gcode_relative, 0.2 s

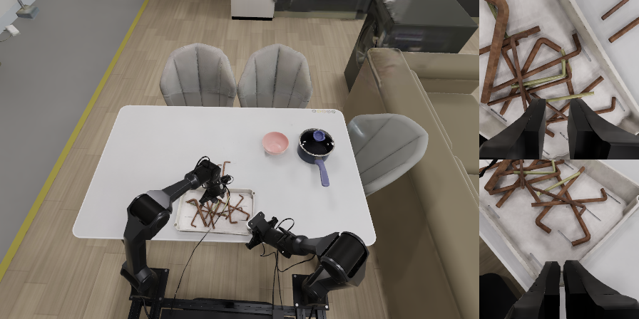R 203 -80 54, 48 50 -72, 72 -69 0, 2. L 314 63 81, 1 -7 -100, 75 -66 6, 19. Camera -140 -42 1045, 56 2 -83, 4 -100 0

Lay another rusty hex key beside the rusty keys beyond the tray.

T1 G91 G1 X0.0 Y0.0 Z0.0 A0.0 B0.0 C0.0 S2.5
T2 G91 G1 X-10.5 Y-0.2 Z0.4 A0.1 B0.4 C1.8 S20.0
